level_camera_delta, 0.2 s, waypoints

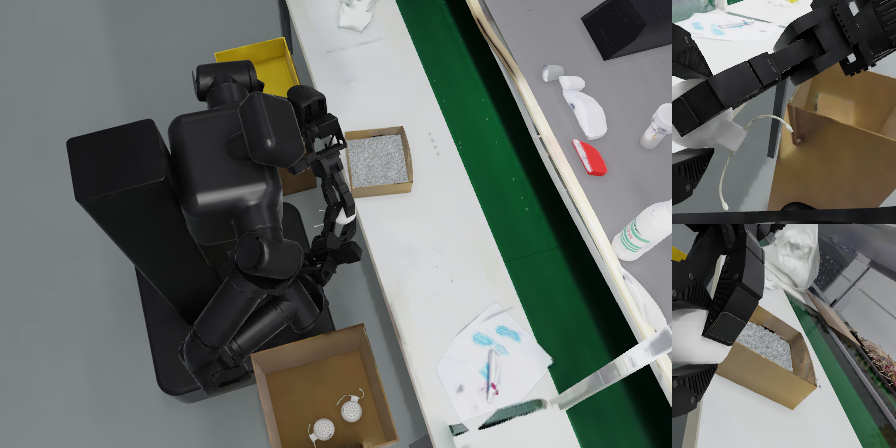R 26 1618 710, 31 33 89, 56 70 -45, 49. L 22 1615 702, 33 64 -69, -48 75 46, 66. Camera 1721, 0 92 38, 100 0 0

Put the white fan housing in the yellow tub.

R497494503502499499533 L500500500499500500474
